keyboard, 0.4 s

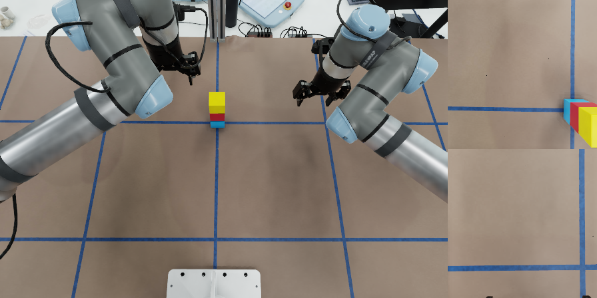R 285 670 406, 0 100 0, 100 0 -1, 88. L -131 572 412, 0 100 0, 100 0 2, 88. Camera 800, 1 94 35, 100 -1 0

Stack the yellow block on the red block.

R> x1 L> d1 f1 x1
